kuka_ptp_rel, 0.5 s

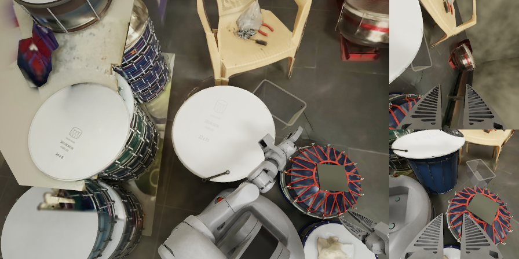R joints 40 -68 -133 -96 48 2 32, 461 -179 113, 14 60 -79, 98 -21 1, 42. L joints 68 4 9 -110 -81 -7 29, 597 202 159, 90 4 -43, 43 -17 89, 53. Base. Camera 97 240 1204, 18 28 -94, 70 -71 -8

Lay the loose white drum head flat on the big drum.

R: GRIP(42.9)
L: GRIP(53.8)
SET_base({forward -10.4, left -7.5, turn_left 2.91})
